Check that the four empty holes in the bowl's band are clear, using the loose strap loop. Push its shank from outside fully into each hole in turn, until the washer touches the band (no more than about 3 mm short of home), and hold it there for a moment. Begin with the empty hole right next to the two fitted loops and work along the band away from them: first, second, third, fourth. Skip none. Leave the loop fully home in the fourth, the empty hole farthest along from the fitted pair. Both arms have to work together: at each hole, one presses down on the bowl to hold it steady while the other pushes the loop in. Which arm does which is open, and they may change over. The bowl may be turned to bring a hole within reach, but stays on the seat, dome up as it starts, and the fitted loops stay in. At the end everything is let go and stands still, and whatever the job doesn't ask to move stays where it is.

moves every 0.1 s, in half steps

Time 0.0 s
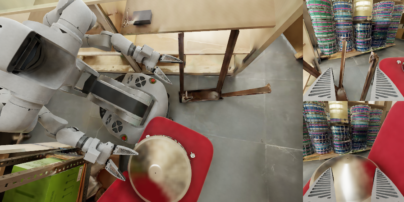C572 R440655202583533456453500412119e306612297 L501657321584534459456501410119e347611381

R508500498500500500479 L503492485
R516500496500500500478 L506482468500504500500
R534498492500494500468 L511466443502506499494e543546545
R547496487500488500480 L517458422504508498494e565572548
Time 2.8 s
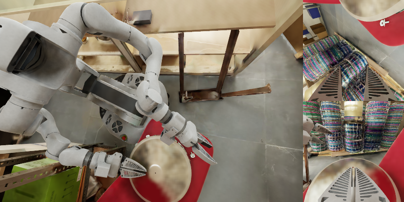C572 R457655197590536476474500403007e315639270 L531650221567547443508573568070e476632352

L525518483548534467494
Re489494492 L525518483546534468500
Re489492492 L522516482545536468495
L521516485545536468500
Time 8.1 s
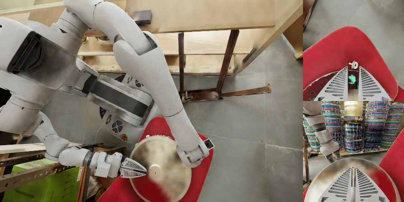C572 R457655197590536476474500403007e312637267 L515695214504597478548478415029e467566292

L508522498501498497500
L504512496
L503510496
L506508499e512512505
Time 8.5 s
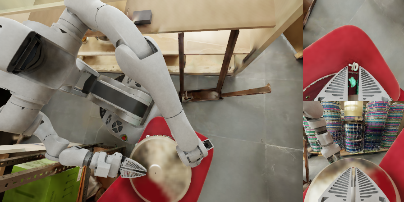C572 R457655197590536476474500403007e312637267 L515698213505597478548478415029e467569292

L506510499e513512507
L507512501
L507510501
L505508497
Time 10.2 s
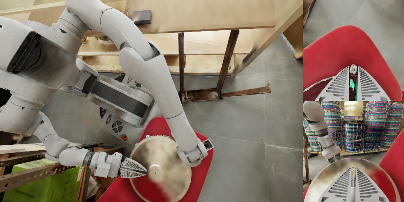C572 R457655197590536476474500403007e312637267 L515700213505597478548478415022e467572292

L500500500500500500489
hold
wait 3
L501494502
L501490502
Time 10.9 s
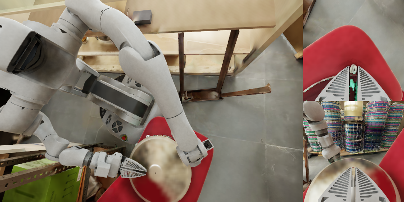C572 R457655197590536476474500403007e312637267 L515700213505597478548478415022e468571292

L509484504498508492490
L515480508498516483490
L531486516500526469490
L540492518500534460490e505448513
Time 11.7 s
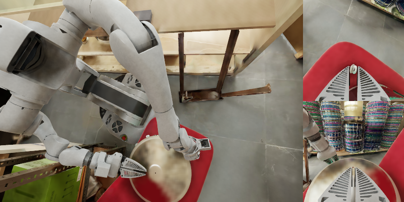C572 R457655197590536476474500403007e312637267 L524699216529592473512468406022e468559294

L507506501502504495490e513508509
L505506502e520510512
L504506507
L505502506
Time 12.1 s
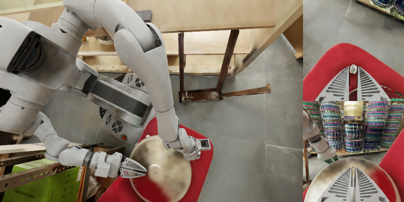C572 R457655197590536476474500403007e312637267 L524699216530591473510469406022e470561295

hold
hold
L500500500500500500514
L502500499500500500509
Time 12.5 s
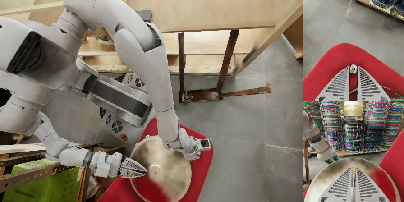C572 R457655197590536476474500403007e312637267 L524699216530591473510468406026e470561296

L500500500500500500506
hold
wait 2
L499494503
L497488504
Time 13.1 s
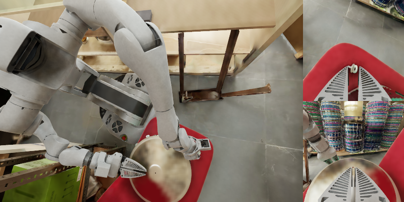C572 R457655197590536476474500403007e312637267 L524699217530591473510469406029e470560296

L497470504498496501500
L495452503496494502500
L498456501489468514500e523474528
L501468497481444525500e531492531
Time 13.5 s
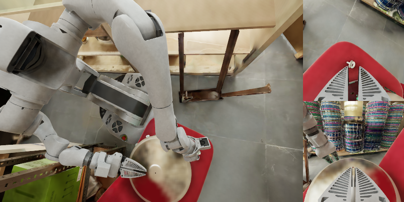C572 R457655197590536476474500403007e312637267 L522692217527592473527466410029e472555299

L510486506481434530500
L510488502483434529500
L509488500483434529500
L510490502485434528500
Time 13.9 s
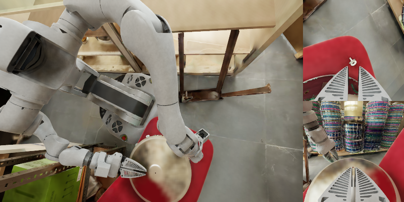C572 R457655197590536476474500403007e312637267 L521689218519594473571467438029e476557303

L512490501487434527500
L509492500488432529500
L510494502492444524500
L512496505494454519500
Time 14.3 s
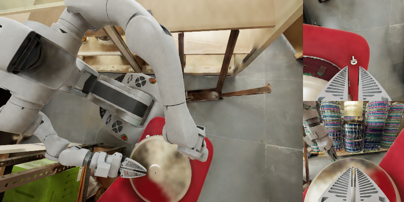C572 R457655197590536476474500403007e312637267 L521688218513595472595480476029e478561304

L504496500495468512500
L505500502497478508500
L505500502499490503500
hold
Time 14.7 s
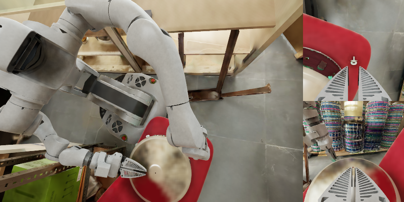C572 R457655197590536476474500403007e312637267 L521687218512595473598485489029e478562304

L500498496
L500498496
L501498497
hold
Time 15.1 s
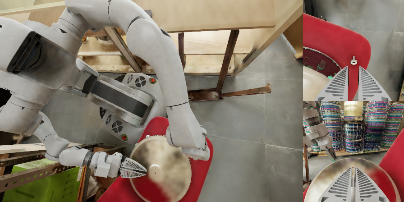C572 R457655197590536476474500403007e312637267 L521687218512595472598484489029e478562303

hold
hold
R500506500 L503512496
R502510499 L504524494498502501500
R502514499 L504538491496504502500
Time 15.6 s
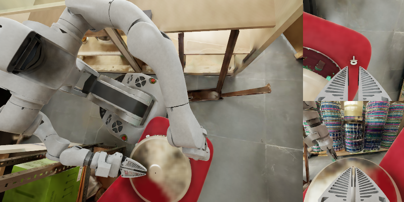C572 R457656197590536476474500403007e312637267 L522690217512595471598485489029e478564303

R501512497 L507544492
R501508497 L504534494
R500508500 L499528494498502501500
R501508502 L502526495
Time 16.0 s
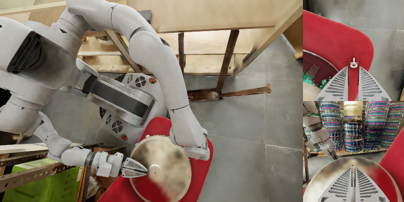C572 R458658197590536476474500404007e312637267 L523696216511595470598485488029e477569301

R500508500 L504526496
R502506499 L503516496
R498508501 L500512496
R496510502e488488499 L501512497
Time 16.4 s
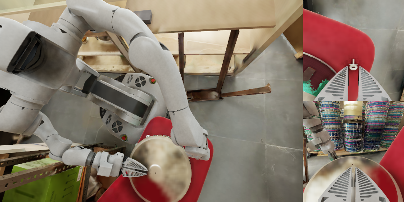C572 R457659196590536475474500404007e311637267 L523699215511595470598485488029e476572299

R495512503e487488500 L501514497
R495512503 L502512499
R497508504 L502508499
R497508504 L501508497
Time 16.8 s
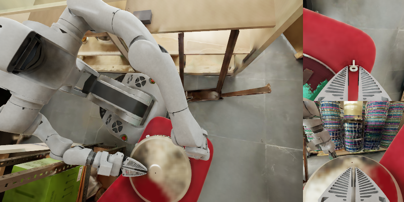C572 R457660197590536475474500404007e310635267 L523701214511595470598485488029e475574298

R496512504 L501510497
R495510503 L501508497
R496510502 L500508500
R496510500 L497508504
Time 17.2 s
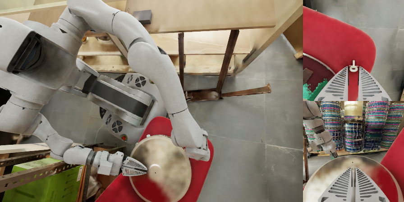C572 R457661197590535476474500403007e309634267 L524701213511595469598485489029e475574298

R497510499 L498506505
R497510499 L498506505
R497510499 L498506505
R497510499 L498506505
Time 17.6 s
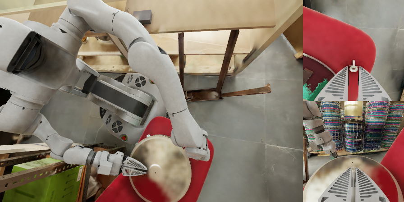C572 R457661197590535476474500403007e309634267 L524701213511595469598485488029e475574298

R497510499 L498506505
R497510499 L498506505
R497510499 L497504504500502500484
R497510499 L497502504500502500484
R497510499 L504502504502500499491
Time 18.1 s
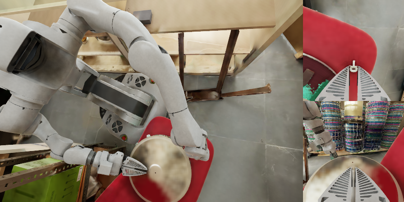C572 R457661197590535476474500403007e309634267 L523701213510595469598485488023e475574298

R497510499 L504502504502500499491
R497510499 L503504505502500499491
R497510499 L503504505
R497510499 L503504505
R497510499 L503504505
R497510499 L502502504
R497510499 L502502504
R496510500 L501492506500498500490
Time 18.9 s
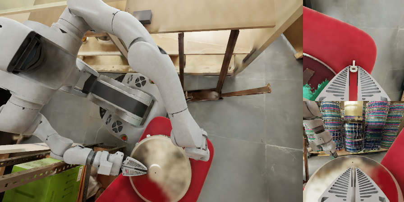C572 R457661197590535476474500403007e309634267 L523701213511595469598485488023e475574298

R496512500 L500480509500494500490
R496512500 L498474519497474499490
R494514501 L497472521496458496490
R494514501 L498482532496450497490
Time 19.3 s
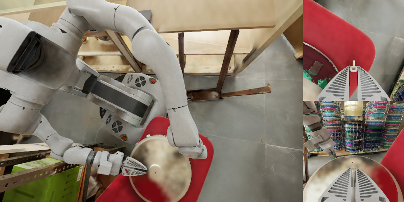C572 R456661197590535476474500403007e309634268 L522696216519594470598483509023e480570304

R494514501 L499494530497464499490
R494516501 L498498530497464499490
R494516501 L496494522497468499490
R494516501 L490494530495460503490
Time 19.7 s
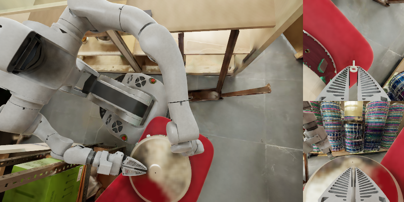C572 R456661197591535476474500403007e309634268 L520694221526593474592484535023e485573311

R494516501 L491494522495468503490
R494516501 L495492530493458504490
R494516501 L483484538488440508490
R494516501 L480484548487432513490
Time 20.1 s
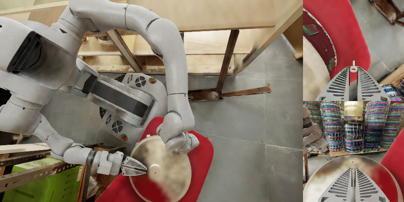C572 R456661197591535476474500403007e309634268 L516691227531593478575490565023e491577320

R494516501 L476486550488434520490
R494516501 L475486548487434522490e519490551
R494516501 L473488545487436527490e516476546
R496516500 L484478539487436527490
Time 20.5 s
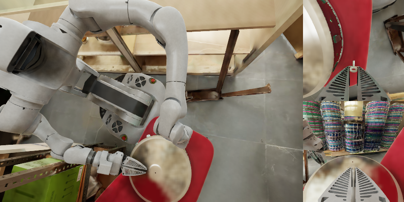C572 R456661197591535476474500403007e308634268 L508689236522596482539508592023e495578330

R496516500 L482486536488438529490
R496516500 L474500538488438533490e512494550
R496516500 L470508538488438533490e508488547
R496516500 L481500530488436529490
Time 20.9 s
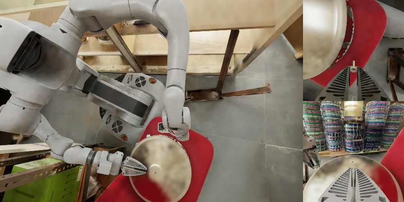C572 R456661197591535476474500403007e308634268 L501689242507598481493520598023e497578340

R496516500 L476502528489436530490
R496516500 L470508529490436530490e504506547
R496516500 L465512529492436529490e501504542
R496516500e494494496 L470504524493436526490
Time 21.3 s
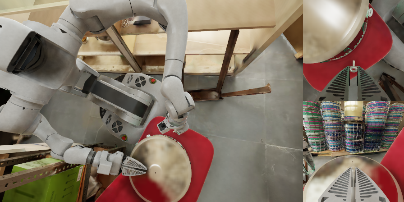C572 R456661197591535476474499403007e308634268 L493689247495597474447519583023e497581349

R496516500e493494495 L464504523495434525490
R494516501 L457512526497434524490
R494516501 L452512524498432523490
R494516501 L449516524501432524490
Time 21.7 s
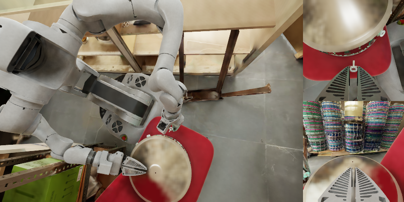C572 R456661197591535476474499403007e308633267 L486688248493594467413510548023e496590356

R494516501 L446518523503440519490
R494516501 L441522521505448515490e504478491
R496516500 L471502504504452507490e510456484
R496516500 L480494501505450506490e508470480
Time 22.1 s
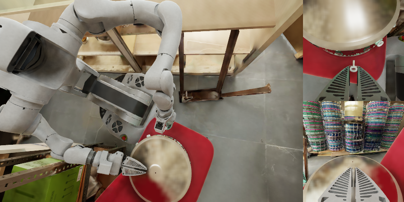C572 R456661197591535476474499403007e308633267 L478691249491594466404501526023e495593356

R496516500 L487492497504460504490e506470477
R496516500 L495490494505472502490e507468474
R496516500 L503490485504482498490e507466474
R496516500 L515490477498494496490
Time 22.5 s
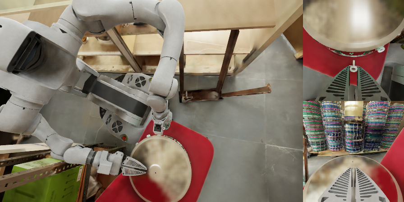C572 R456661197591535476474499403007e308633267 L476691248495594467401499512023e497589352

R496516500 L508492485
R496516500 L504498496e503486496
R496516500 Le503488496
R496516500 L505496497
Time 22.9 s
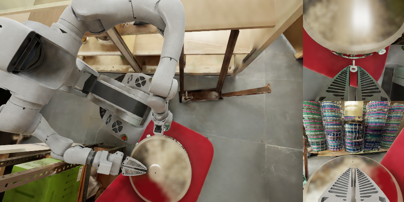C572 R456661197591535476474499403007e308633267 L476691247495594467401499512022e497587351

R496516500 L502496499
R496516500 L502496499
R496516500
R496516500
R496516500
R496516500
R496516500
R496516500 L503502496
R496516500 L505504493
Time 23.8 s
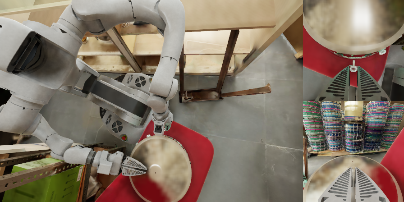C572 R456661197591535476474499403007e308633267 L477691247495594467401499511023e497586351

R496516500 L504504494e504472489
R496516500 L498502492e504462487
R496516500 L504494487
R496516500 L502496486
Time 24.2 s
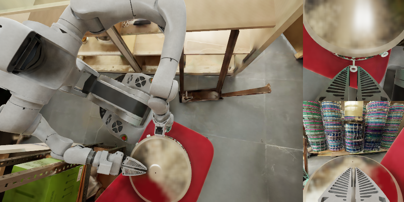C572 R456661197591535476474499403007e308633267 L477690245496594466401499511023e497582348

R496516500 L495502491e501474484
R496516500 L494504492e500466482
R496516500 L502494486
R496516500 L500496491
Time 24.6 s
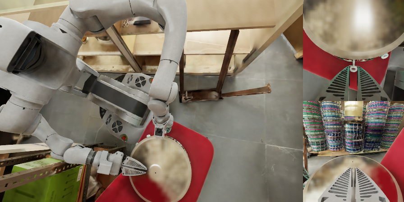C572 R456661197591535475474499403007e308633267 L477691244495594467401499511023e497578346

R496516500 L497500495
R496516500 L496502497
R496516500 L496502497
R495516503
R495516503
R496516500
R496516500
R495516503 L498502501
R496516502 L502502504
R496516500 L498502505
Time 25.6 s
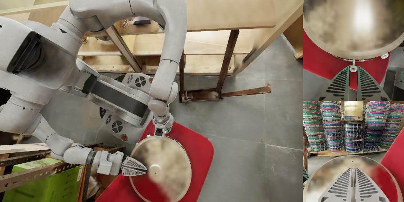C572 R456661197590535475474499403007e308633267 L477691244495594467401499511023e497577346

R494516501 L496504504e500480500
R495516503 L496504500e499476494
R496516500 L501496493
R496516500 L496498493
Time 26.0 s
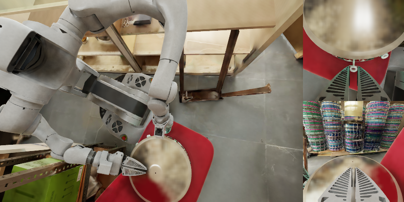C572 R456661197590535475474499403007e308633267 L477691244496594466401499511023e497575345

R496516502 L495504494
R496516502 L496504496
R495516503 L496502496e499490494
R495516503 L496502497e500490496
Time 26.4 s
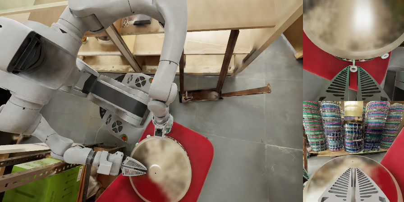C572 R456661197590535475474499403007e308633267 L477691243496594467401499511023e497574344

R496516502 L496498497
R496516502
R495516503 L498504501
R495516503
R496516502
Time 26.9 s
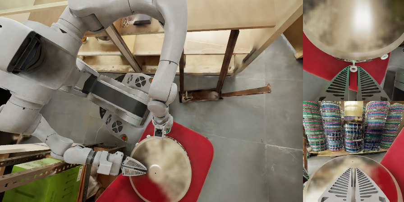C572 R456661197590535475474499403007e308633267 L476691243495594467401499511023e497574344

R496516502
R495516503
R495516503
R496516502
R496516502 L499500494
R495516503 L497500490
R495516503 L497498490
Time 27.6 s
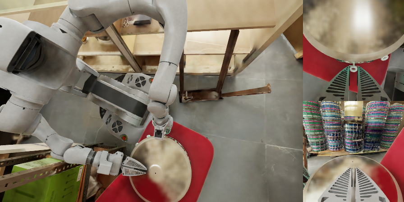C572 R456661197590535475474499403007e308633267 L476691242495594467401499512023e497574343

R496516502 L498498492497500495490
R496516502 L499496494497500490490
R495516503 L497498495e498488492
R495516503 L497498495e497486490
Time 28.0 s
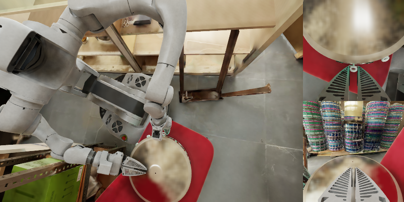C572 R456661197590535475474499403007e308633267 L476692241499594466401503512023e497573342

R496516502 L498496492500500504490
R496516502 L498498492500500509490
R495516503 L499500494501500506490
R495516503 L499502498
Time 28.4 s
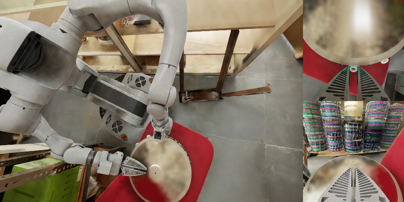C572 R456661197590535475474499403007e308633267 L476691240495594466401499512023e497572341

R496516502
R496516502
R495516503
R495514503
R495514503
R496516504
R496516504
R495516503
R495514503
R495514503
R496516504
R496516504
R495514503 L499498498
R495512503
R496510502 L499496498
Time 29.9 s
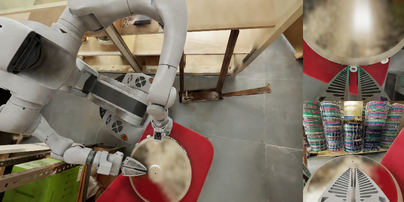C572 R456661197590535475474499404007e308633267 L476691240495594466401499512023e497572340

R496510502 L500494500
R496510500 L494494501501496502490
R496510500 L487494500501492502490
R497508495 L473494500500488504490
